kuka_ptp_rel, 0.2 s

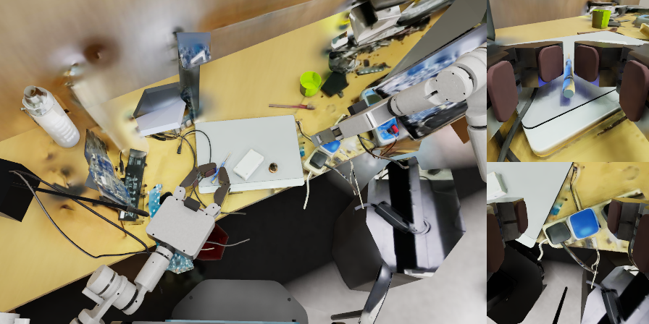R joints -25 57 56 -86 68 105 4, 597 -253 169, 24 29 -93, 51 -85 -14, 101. L joints 91 71 122 103 18 -14 144, 528 66 44, 89 -43 -17, -44 -90 0, 13. Camera 73 -18 1241, 37 1 -93, 2 -100 0

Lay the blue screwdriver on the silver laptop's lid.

L: PTP_REL {A1 0.04, A2 0.05, A3 -0.10, A4 -0.36, A5 0.14, A6 0.39, A7 -0.14}
L: GRIP(12.8)
